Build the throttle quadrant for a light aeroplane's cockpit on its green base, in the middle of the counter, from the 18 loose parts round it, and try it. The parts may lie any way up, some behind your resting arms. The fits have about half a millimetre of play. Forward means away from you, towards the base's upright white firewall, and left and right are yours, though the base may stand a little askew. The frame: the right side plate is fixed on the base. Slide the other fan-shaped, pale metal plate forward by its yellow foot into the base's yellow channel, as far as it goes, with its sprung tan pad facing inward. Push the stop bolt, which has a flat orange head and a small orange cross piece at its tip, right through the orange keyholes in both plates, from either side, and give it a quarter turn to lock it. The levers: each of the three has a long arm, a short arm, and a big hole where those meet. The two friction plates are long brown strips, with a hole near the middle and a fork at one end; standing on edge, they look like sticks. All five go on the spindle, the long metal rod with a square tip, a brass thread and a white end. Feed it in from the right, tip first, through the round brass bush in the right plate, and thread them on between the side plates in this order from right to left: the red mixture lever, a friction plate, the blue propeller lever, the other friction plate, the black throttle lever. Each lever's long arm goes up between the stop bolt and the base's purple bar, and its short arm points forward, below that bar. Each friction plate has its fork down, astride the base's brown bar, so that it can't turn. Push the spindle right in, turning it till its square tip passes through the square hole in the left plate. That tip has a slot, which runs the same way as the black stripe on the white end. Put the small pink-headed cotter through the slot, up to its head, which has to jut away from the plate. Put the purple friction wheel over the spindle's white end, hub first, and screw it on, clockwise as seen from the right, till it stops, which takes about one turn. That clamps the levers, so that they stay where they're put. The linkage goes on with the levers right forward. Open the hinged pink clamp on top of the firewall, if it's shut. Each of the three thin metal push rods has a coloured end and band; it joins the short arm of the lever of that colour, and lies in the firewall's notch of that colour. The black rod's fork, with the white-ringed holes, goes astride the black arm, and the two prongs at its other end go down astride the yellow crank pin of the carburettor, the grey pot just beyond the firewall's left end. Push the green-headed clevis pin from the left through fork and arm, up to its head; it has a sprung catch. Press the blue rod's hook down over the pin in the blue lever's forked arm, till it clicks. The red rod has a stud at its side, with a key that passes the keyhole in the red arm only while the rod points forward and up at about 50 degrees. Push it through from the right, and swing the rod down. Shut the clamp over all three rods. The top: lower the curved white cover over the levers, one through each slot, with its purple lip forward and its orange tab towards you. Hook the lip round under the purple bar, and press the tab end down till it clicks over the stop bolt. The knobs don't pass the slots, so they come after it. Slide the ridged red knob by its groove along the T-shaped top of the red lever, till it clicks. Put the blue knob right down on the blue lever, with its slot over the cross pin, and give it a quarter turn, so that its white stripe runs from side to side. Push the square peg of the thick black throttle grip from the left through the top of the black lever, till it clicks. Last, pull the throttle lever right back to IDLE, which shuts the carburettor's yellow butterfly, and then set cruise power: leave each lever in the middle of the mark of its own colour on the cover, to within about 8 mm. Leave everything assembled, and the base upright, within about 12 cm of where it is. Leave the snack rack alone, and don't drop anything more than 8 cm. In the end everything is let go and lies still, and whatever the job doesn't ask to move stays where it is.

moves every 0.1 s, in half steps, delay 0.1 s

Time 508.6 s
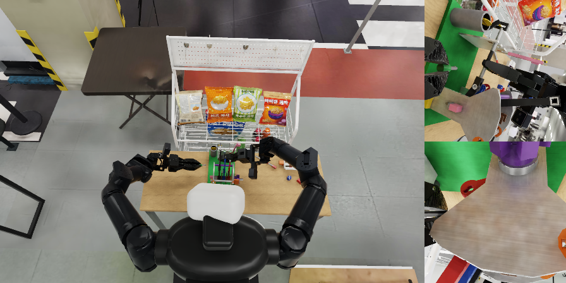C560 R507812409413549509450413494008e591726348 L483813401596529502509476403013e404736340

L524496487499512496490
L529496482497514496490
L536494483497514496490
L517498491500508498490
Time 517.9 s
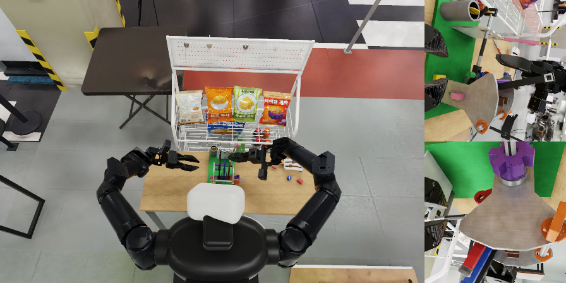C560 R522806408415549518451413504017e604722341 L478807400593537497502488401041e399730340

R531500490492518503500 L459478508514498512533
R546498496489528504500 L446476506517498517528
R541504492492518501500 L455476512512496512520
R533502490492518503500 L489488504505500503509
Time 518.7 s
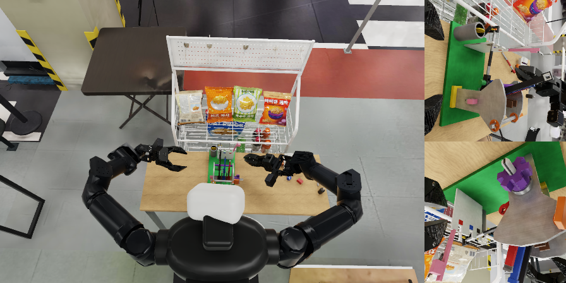C560 R543806408424550542462414533017e620720323 L467802402588547504505500400080e391720335

R555504488485532505500
R551502491487532505500
R549504489486534503500
R545502490486534503500
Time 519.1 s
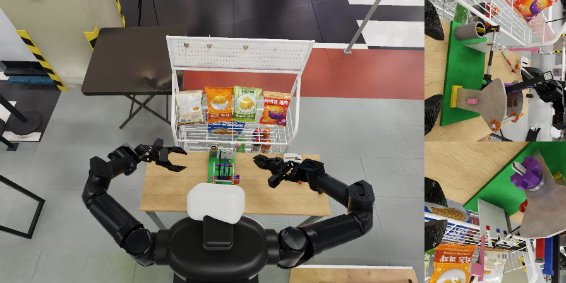C560 R555806407435552555476417550017e626718312 L467802402588547504505500400080e391720335

R539502489487532505500
R537502491487532505500
R537500491487532505500
R535498493487532505500
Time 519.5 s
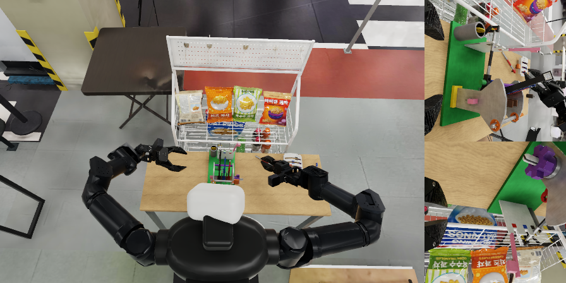C560 R566807406451558566495423564017e630716303 L467802402588547504505500400080e391720335

R536498495487532505500
R536496495487532505500
R536496495489532504500
R536496497489532504500
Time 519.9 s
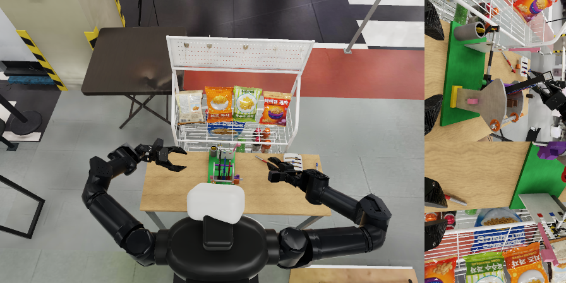C560 R574808405465563569512430570017e631714299 L467802402588547504505500400080e391720335

R536496497489532504500
R537492501489532504505
R536494499489534504505
R539492501488534502500
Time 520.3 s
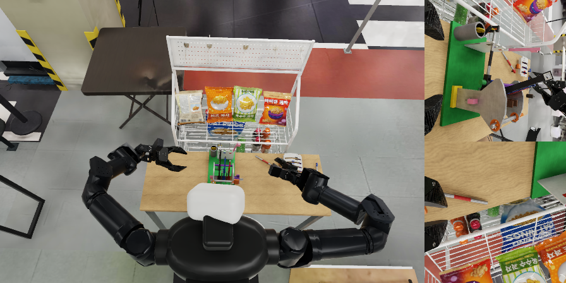C560 R583808404481569570532438571019e631713298 L467802402588547504505500400080e391720335

R536494499488532502500
R537490503491532504500
R539494503489532504500
R542494505488532502500
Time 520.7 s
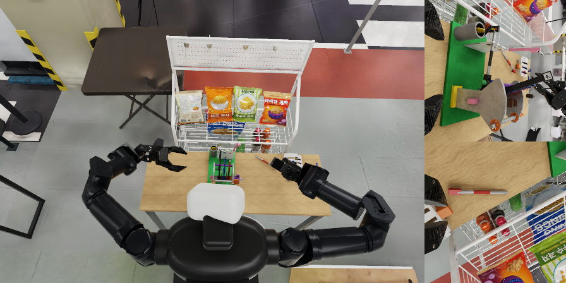C560 R591808402496576565552446566022e631712300 L467802402588547504505500400080e391720335

R544492506490534502500
R544494506490534502500
R546494506488534502500
R548498505488534502500
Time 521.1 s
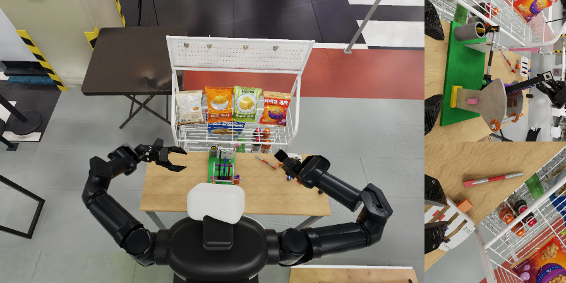C560 R601808401511583555571455555022e629712307 L467802402588547504505500400080e391720335

R552500507490534502500
R557508502488534502500e489488530
R561510501488534502500e487488531
R567516502488534502500
